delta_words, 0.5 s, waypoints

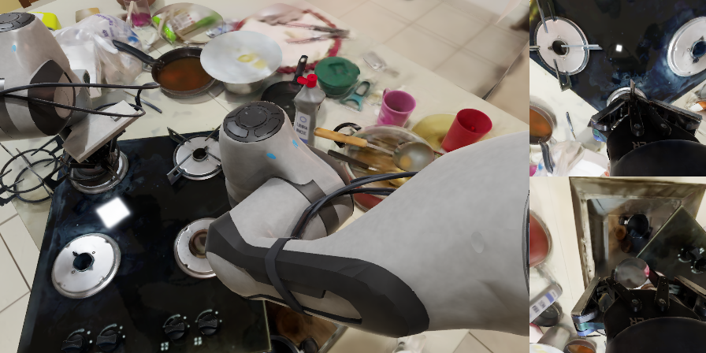R -9 620 262, 1 100 1, -68 2 -73, 74. L -357 617 439, 0 100 0, -59 0 -81, 4. Camera 748, 0 84 55, 100 0 0

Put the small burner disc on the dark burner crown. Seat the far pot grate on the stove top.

R left 90 down 6 away 12 tipnear 1 cw 3 tipleft 1 close 14 L right 1 up 1 near 1 tipaway 0 close 4
